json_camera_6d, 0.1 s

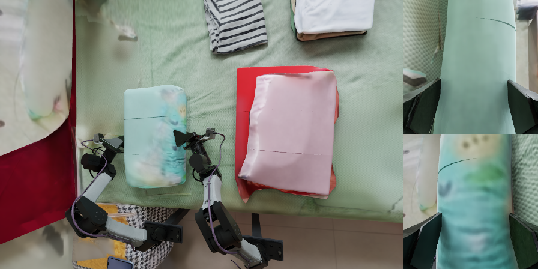R -93 -7 838, -44 -84 30, 48 7 88, 87. L -378 16 907, 50 -86 5, -4 -8 -100, 86. Camera 855, -26 -4 -97
{"right": {"position": [-0.093, -0.007, 0.838], "rotation": [0.760, -0.531, -0.374, 0.477, 0.066, 0.876], "gripper": 0.087}, "left": {"position": [-0.378, 0.016, 0.907], "rotation": [-0.862, -0.500, 0.079, -0.043, -0.082, -0.996], "gripper": 0.086}}

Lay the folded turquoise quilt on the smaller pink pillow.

{"right": {"position": [-0.119, 0.008, 0.827], "rotation": [0.742, -0.568, -0.356, 0.457, 0.040, 0.888], "gripper": 0.087}, "left": {"position": [-0.352, 0.018, 0.891], "rotation": [-0.823, -0.561, 0.090, -0.065, -0.066, -0.996], "gripper": 0.087}}
